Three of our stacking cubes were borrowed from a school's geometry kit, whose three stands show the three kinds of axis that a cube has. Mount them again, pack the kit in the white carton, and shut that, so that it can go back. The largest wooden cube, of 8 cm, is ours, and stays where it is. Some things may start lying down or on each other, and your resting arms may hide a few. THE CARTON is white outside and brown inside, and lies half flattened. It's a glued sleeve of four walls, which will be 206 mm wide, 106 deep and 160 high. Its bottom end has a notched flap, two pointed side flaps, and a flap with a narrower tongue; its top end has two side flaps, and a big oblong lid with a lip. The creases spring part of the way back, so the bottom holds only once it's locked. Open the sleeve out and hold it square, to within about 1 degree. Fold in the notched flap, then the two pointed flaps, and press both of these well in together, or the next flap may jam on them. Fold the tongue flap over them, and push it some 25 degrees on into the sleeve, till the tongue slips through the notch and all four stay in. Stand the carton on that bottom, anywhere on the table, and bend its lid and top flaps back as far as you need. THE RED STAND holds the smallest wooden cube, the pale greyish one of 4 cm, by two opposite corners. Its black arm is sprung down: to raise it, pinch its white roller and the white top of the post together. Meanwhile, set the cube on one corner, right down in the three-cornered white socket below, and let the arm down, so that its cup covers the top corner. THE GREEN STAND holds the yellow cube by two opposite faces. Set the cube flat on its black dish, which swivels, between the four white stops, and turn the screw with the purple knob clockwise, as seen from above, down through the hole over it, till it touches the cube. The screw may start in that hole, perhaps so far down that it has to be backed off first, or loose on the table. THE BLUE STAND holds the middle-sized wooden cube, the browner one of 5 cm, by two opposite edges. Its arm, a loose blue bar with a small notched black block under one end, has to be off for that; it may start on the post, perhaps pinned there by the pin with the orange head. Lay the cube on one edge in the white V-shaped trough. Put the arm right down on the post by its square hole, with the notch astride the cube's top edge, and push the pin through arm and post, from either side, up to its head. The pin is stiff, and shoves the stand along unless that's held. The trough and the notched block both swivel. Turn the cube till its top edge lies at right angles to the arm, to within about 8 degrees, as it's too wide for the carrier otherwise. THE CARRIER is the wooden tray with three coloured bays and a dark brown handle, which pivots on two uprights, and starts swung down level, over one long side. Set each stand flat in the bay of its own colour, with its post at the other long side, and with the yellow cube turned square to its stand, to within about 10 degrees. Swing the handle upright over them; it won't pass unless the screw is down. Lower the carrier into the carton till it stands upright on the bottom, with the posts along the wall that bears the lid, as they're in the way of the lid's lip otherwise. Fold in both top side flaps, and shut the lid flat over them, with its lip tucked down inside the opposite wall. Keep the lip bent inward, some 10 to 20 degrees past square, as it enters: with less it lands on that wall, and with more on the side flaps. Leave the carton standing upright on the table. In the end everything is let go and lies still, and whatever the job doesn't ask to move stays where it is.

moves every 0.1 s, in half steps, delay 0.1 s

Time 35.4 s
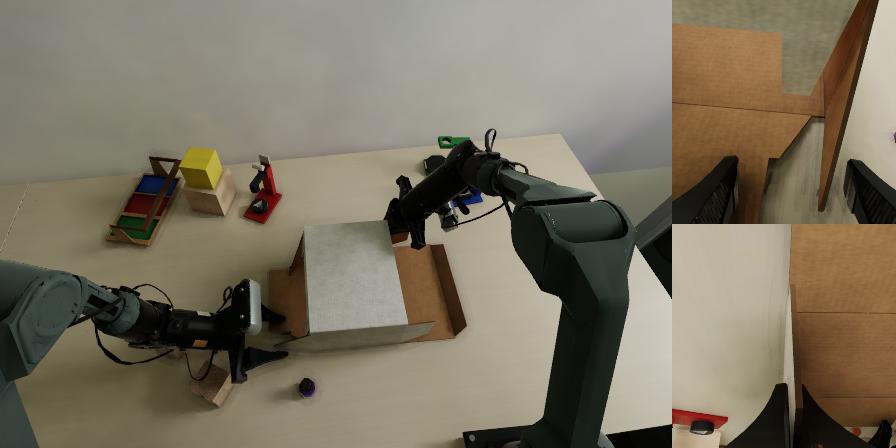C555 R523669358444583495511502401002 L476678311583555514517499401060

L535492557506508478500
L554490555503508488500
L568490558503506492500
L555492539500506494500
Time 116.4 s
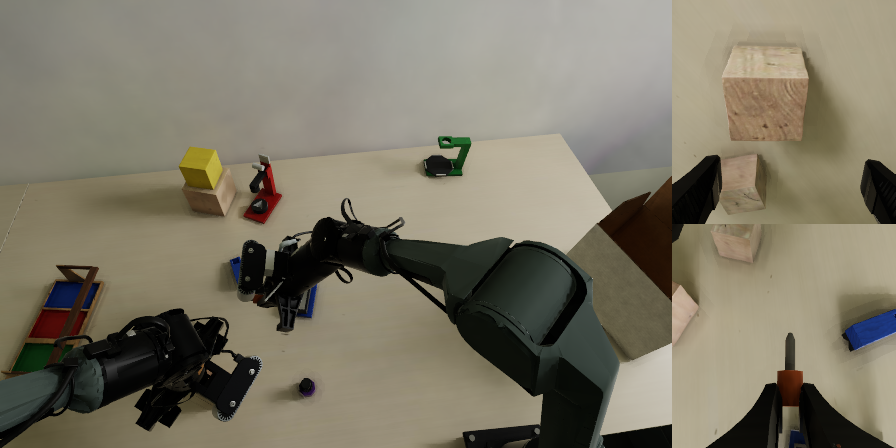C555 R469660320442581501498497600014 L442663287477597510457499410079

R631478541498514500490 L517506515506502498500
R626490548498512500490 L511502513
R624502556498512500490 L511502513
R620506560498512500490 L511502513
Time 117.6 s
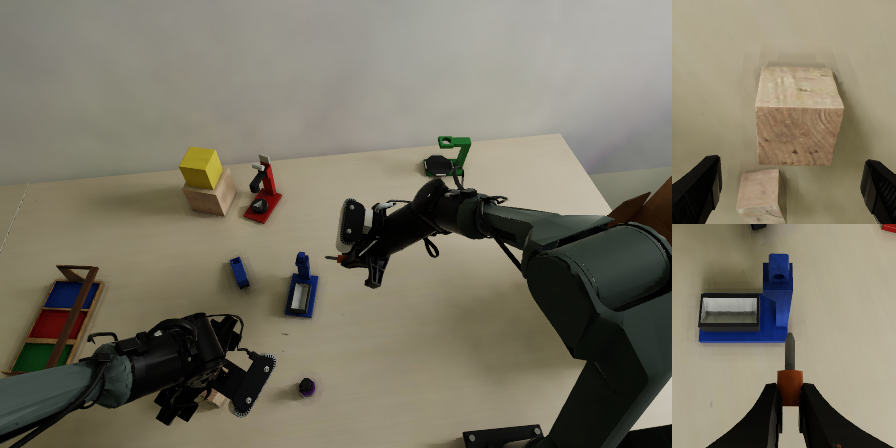C555 R503661339443581508511498599014 L446665289477596513456502410079

hold
hold
hold
hold
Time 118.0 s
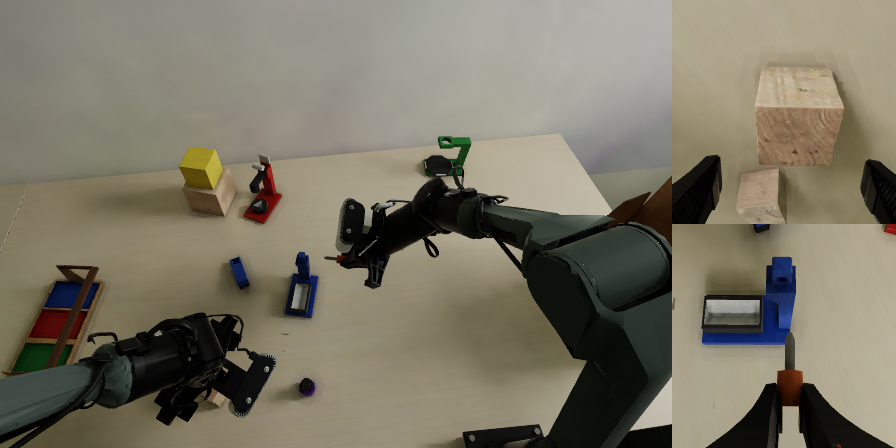C555 R503661339442581508511498599014 L446665289477596513456502410079

L496516500
L494528498
L490534495500498502500
L490534495
L490524495
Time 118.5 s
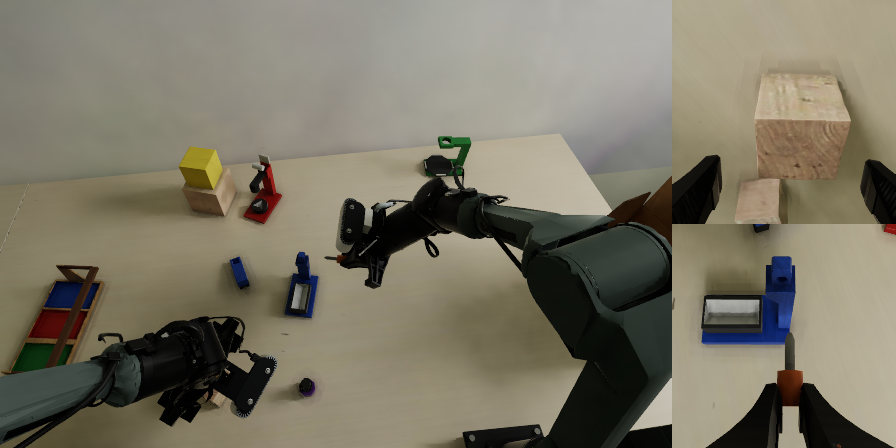C555 R503661339442581508511498599014 L446669290477596514456503410079

L488520495
L488520495
L486522495
L486522497
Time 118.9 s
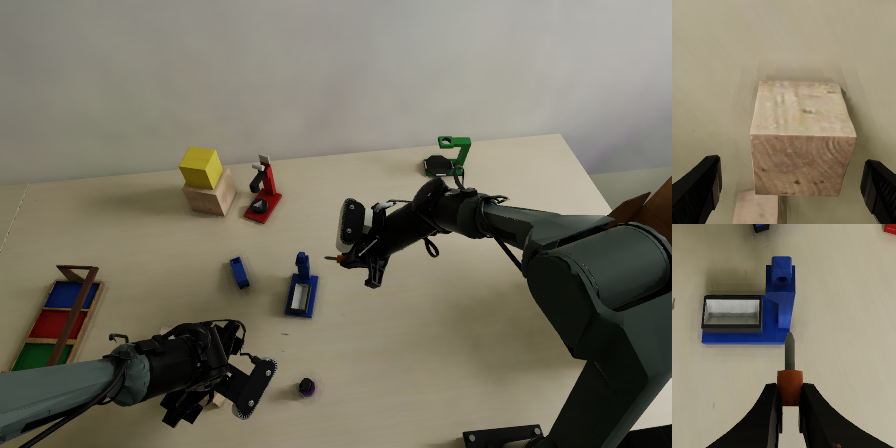C555 R503661339442581508511498599014 L445672290477596514456502410079

L486522497
L488516497
L488510495
L488506495
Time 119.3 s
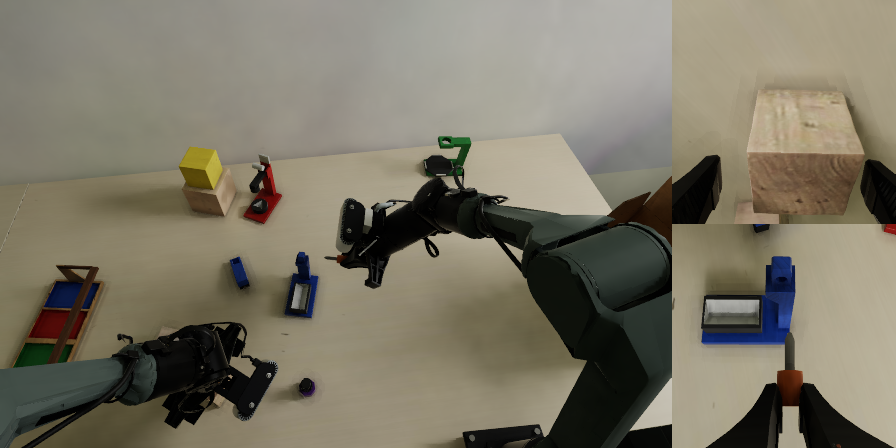C555 R503661339442581508511498599014 L445674290478596514456503410079

L488504495
L488504495
L488504495498498502460
L490504495498498502460
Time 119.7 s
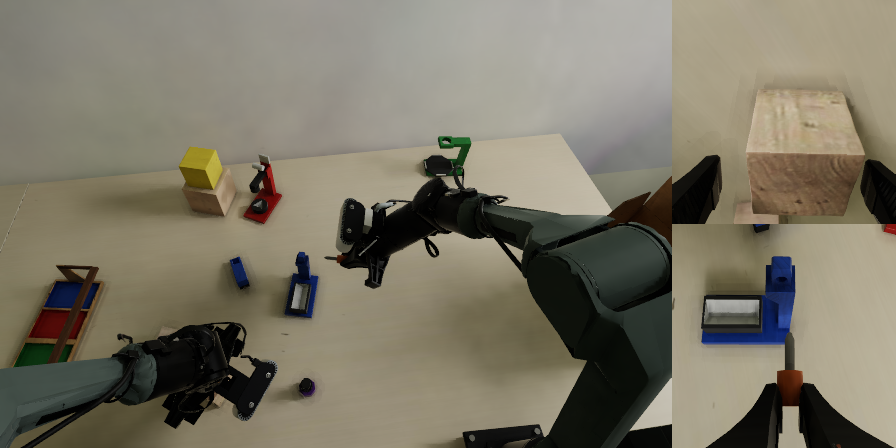C555 R503661339442581508511498599014 L445674290477596514456503410072

L494502498500498500472
L496502498500500500488
L496502498500500500488
L496500498500500502488
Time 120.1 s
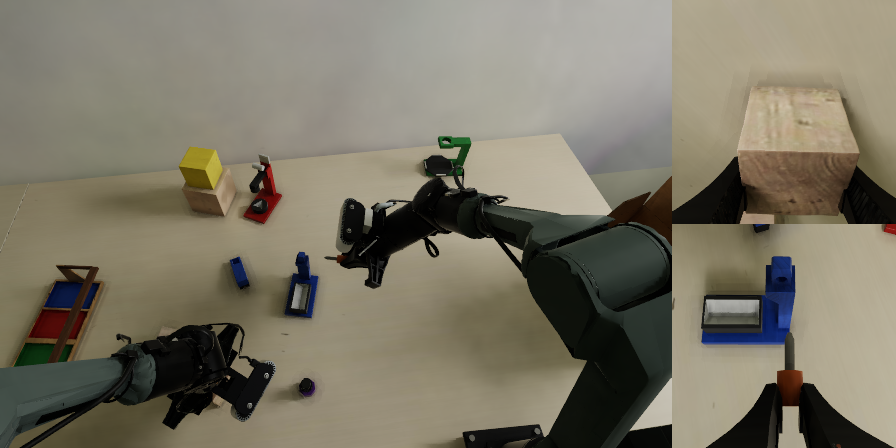C555 R503661339442581508511498599014 L444675289477596514457502410049

L494500498
L496500498
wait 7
L500478500498498498490
L504454502496496498490
L521456514485486487490
L542468526474478476490
L559478541471474464490
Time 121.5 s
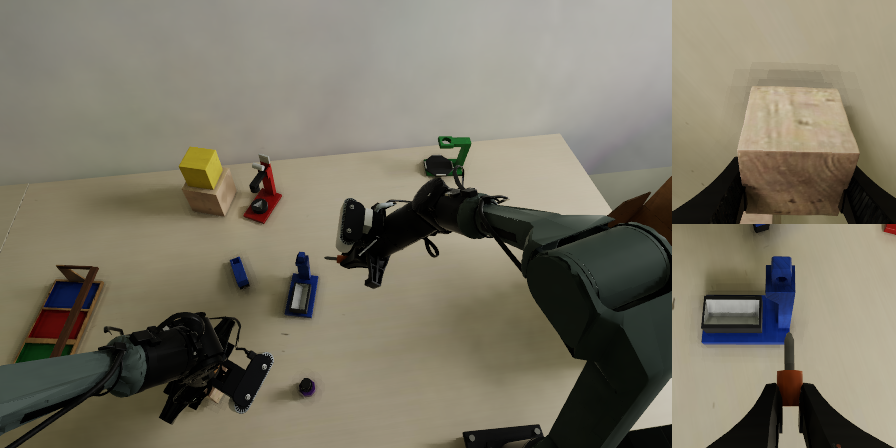C555 R503661339442581508511498599014 L445671291479597508461499408049

L566484550471476458490
L569480564476478452490
L570476578480480446490
L566466596487482441490
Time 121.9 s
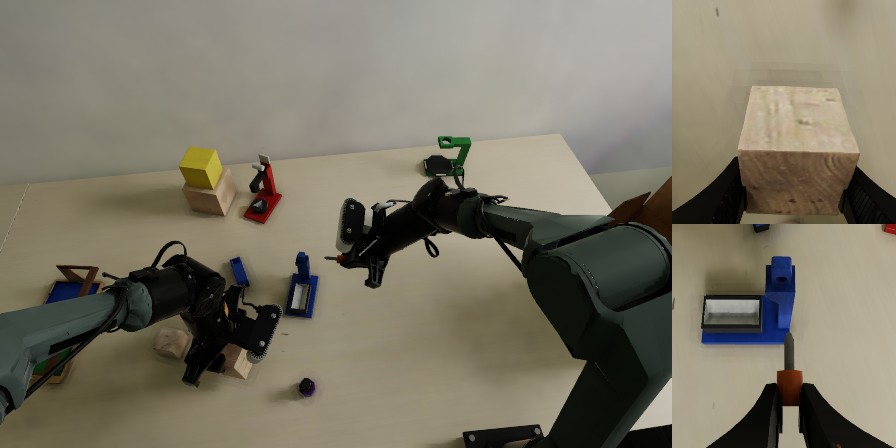C555 R503661339442581508511498599014 L454669302505599491478492403049

L563458608493482437490
L552446623503484436490
L545436634511486435490
L531448593512492455490
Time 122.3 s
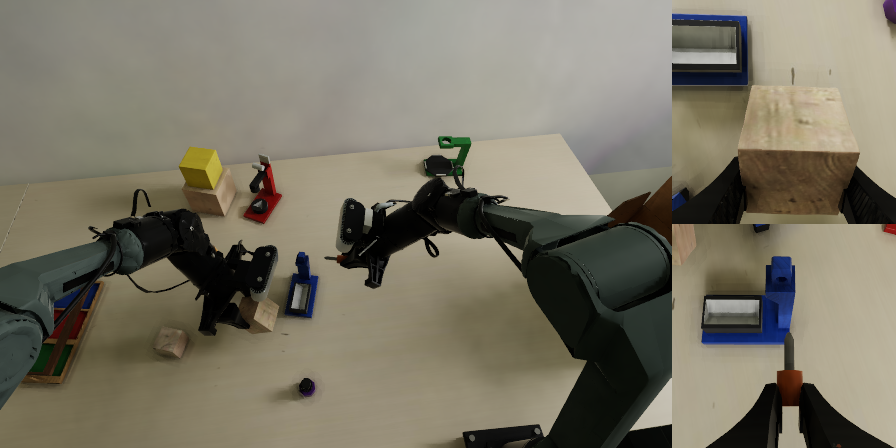C555 R503661339442581508511498599014 L461665322538592492488497401049

L522464546508498473490
L543490514509502487490
L566506507513502491490
L582516509519500491490
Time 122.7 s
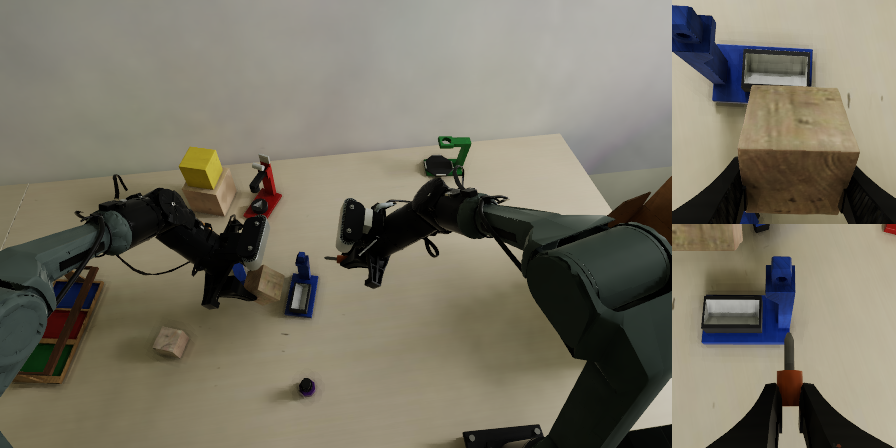C555 R503661339442581508511498599014 L465664327547588497490502400049

L588520509521498492490
L563510509515498493490
L540498507508500495490
L522488506504500494490
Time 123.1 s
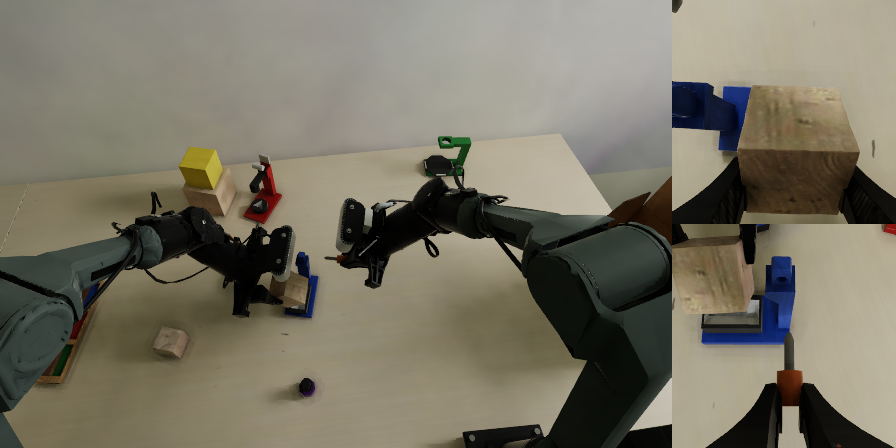C555 R503661339442581508511498599014 L474668328548588505492510401049

L516486505504500494490
L516486505504500494490
L516486503
L514488503
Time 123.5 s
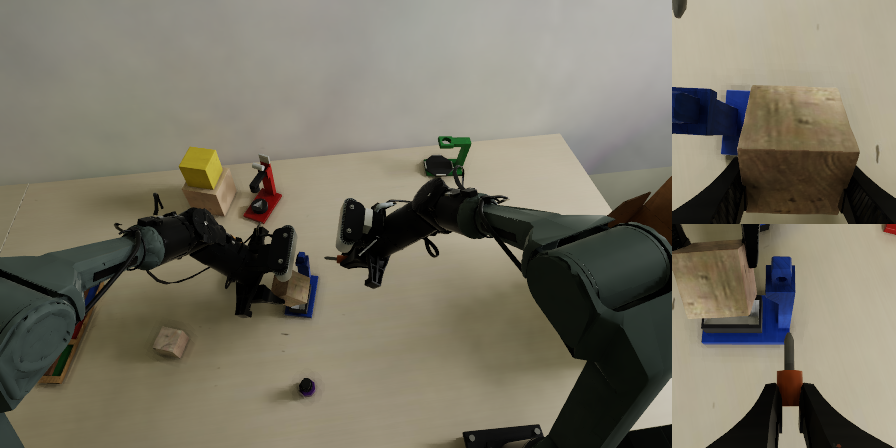C555 R503661339442581508511498599014 L474668328548587506493511401049

L510488503
L506490502
L502492504
L502492504
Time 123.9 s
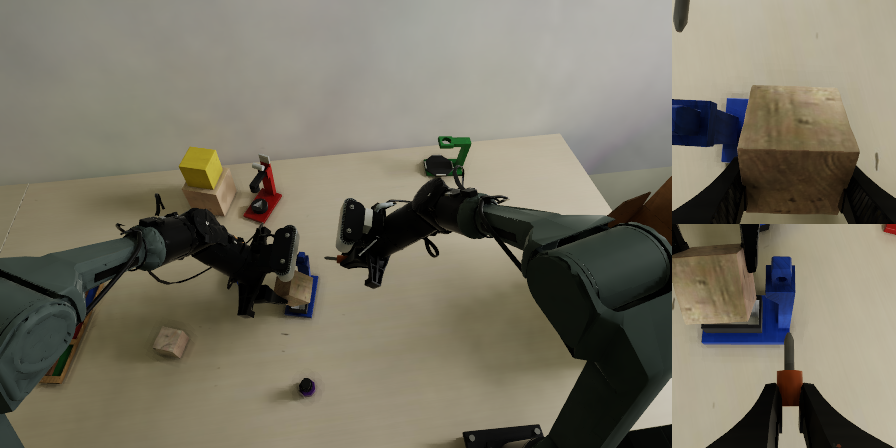C555 R503661339442581508511498599014 L475667328549587506492511401049

L502494502
L500496502
hold
hold
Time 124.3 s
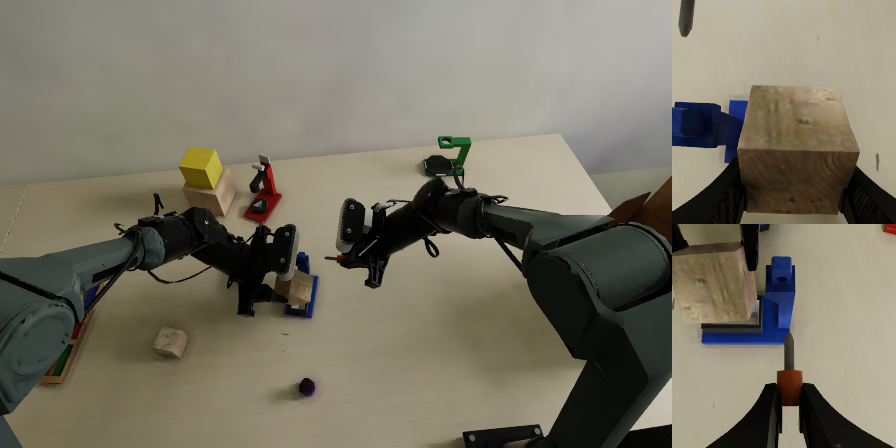C555 R503661339442581508511498599014 L475667328550587506492512401049

hold
L510502503
L518506503
L516506501
L508510499
L502524498
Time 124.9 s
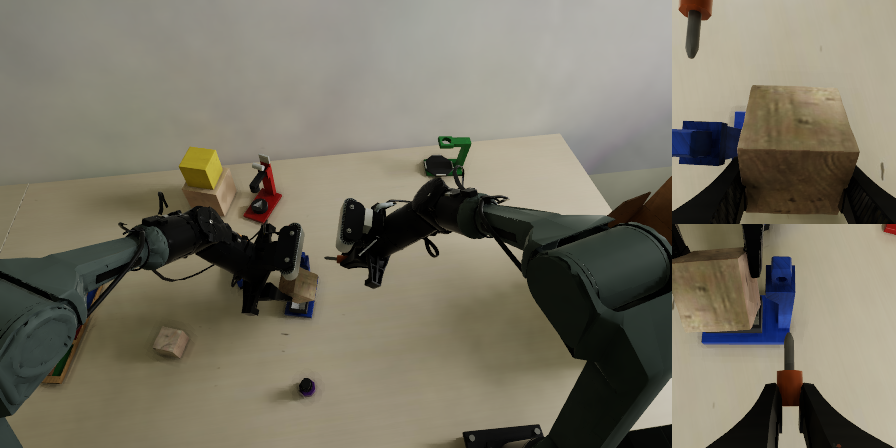C555 R503661339442581508511498599014 L478666329550586507491514401049

L500534500
L500536498
L498530496
L497522494
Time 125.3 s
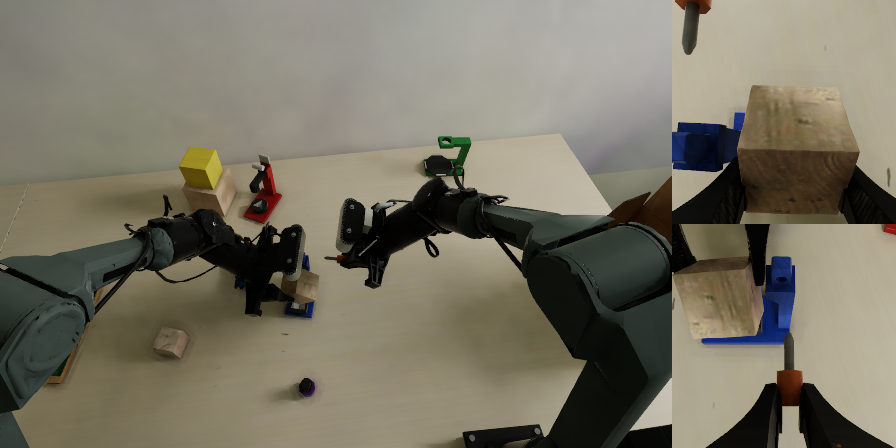C555 R503661339442581508511498599014 L478668330550586508492514401049

L497520492
L497518490
L495518486
L495516482
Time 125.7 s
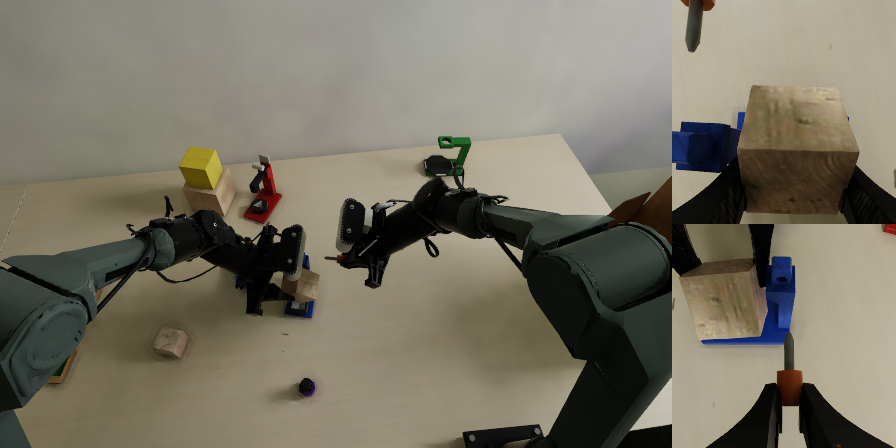C555 R503661339442581508511498599014 L478669330550586508492514401049

L495514482
L497510484
L497508484
L497508486
